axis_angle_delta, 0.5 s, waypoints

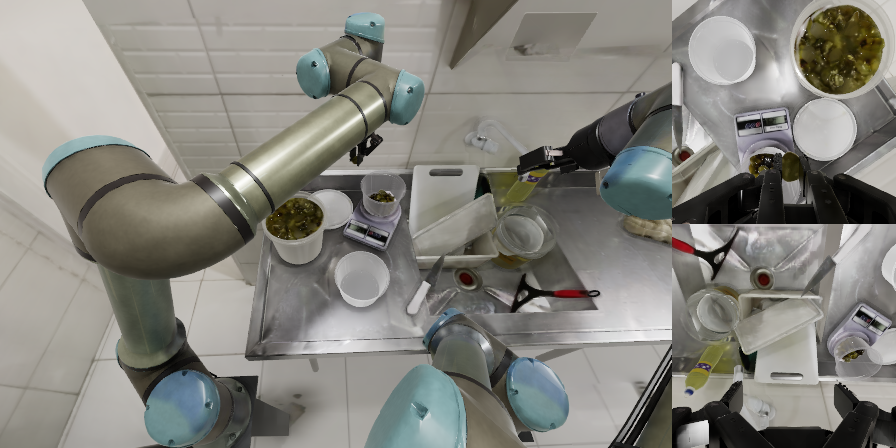R 378 -392 428, 50 -1 -86, -1 100 -2, 88. L 556 -28 322, 0 -1 -100, 61 79 -1, 18. Camera -50 52 828, 60 -2 -80, -3 -100 0

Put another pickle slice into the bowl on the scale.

left position: 4.6 -7.4 -15.2; rotation: 0.19 0.15 -0.97 0.6; gripper: 1.8
